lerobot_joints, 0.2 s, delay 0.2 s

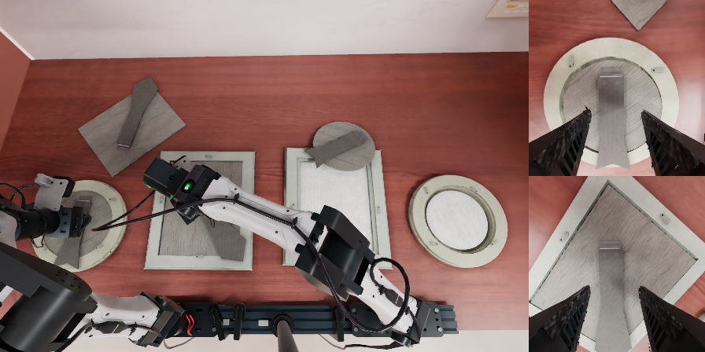R joints 61 135 118 -57 9 25, 272 199 66, 24 16 -96, 58 -81 1, 66. L joints 56 101 64 -45 15 61, 230 508 64, 31 -1 -95, -10 -99 -2, 66. Camera 64 34 795, 34 1 -94, 0 -100 -2
{"right_j1.pos": 61.1, "right_j2.pos": 135.5, "right_j3.pos": 117.6, "right_j4.pos": -56.9, "right_j5.pos": 8.9, "right_j6.pos": 24.8, "right_grip.pos": 71, "left_j1.pos": 55.8, "left_j2.pos": 100.5, "left_j3.pos": 64.2, "left_j4.pos": -44.6, "left_j5.pos": 15.3, "left_j6.pos": 60.6, "left_grip.pos": 71}

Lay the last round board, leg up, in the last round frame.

{"right_j1.pos": 58.3, "right_j2.pos": 131.8, "right_j3.pos": 114.9, "right_j4.pos": -57.5, "right_j5.pos": 11.3, "right_j6.pos": 31.1, "right_grip.pos": 72, "left_j1.pos": 46.4, "left_j2.pos": 105.1, "left_j3.pos": 71.2, "left_j4.pos": -44.0, "left_j5.pos": 13.8, "left_j6.pos": 50.6, "left_grip.pos": 72}
